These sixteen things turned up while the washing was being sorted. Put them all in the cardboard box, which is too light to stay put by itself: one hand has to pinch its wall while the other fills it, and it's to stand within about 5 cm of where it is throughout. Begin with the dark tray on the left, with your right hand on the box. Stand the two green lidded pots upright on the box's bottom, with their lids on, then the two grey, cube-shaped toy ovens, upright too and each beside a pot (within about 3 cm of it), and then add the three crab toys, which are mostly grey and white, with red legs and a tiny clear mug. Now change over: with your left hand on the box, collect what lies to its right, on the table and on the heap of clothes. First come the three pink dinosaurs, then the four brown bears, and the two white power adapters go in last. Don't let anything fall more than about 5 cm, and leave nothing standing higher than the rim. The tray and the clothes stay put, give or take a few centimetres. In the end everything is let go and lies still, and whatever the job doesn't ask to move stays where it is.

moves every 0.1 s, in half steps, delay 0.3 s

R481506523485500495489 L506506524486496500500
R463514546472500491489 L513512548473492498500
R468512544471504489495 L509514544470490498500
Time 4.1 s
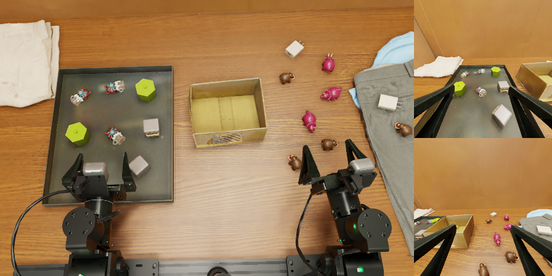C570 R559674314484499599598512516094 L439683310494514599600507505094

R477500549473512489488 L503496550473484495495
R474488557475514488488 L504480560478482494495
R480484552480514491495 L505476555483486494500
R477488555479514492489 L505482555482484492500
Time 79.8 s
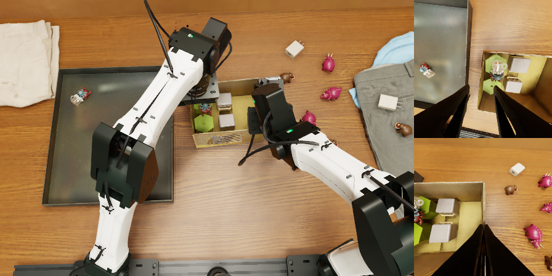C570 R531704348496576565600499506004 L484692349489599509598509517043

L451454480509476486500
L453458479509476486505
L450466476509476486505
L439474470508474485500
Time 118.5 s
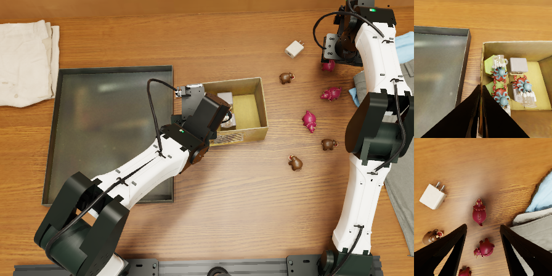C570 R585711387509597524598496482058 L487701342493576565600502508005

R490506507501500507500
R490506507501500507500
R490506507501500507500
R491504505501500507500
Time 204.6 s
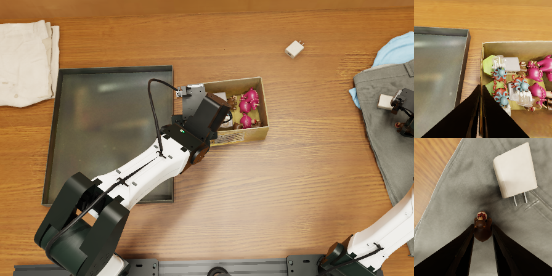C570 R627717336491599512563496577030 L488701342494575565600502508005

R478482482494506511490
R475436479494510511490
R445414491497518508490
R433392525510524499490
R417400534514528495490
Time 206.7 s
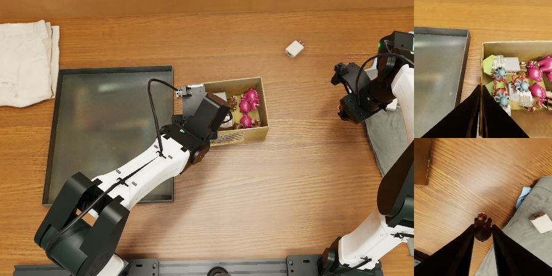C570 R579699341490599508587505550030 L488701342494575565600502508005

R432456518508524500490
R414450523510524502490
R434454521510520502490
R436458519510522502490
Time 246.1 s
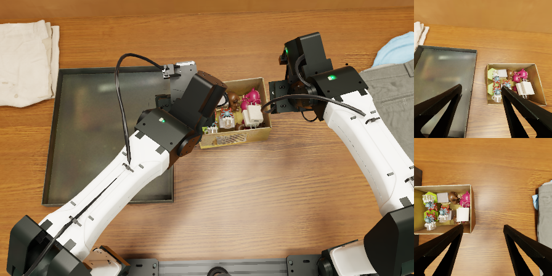C570 R543682345498592539600499507070 L484672339493573568600500509069

L499520490491504503500
L499520490491504503500
L499520490493504501500
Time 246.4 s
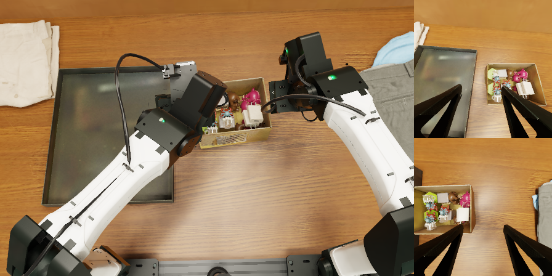C570 R543682345498592540600499507070 L484672339493573568600500509069

done
